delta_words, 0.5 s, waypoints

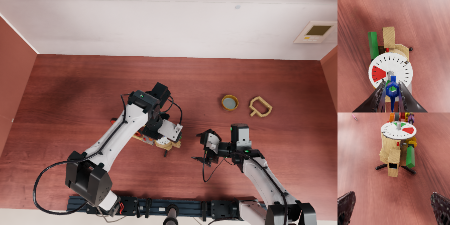R 108 816 183, -84 50 22, 25 0 97, 90. L -30 764 223, 24 96 -12, -45 0 -89, 14. Camera 934, -1 93 38, 100 1 0

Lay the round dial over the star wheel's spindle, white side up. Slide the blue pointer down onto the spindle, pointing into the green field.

R right 0 tipaway 0 open 1 L right 4 down 15 away 2 cw 1 close 14
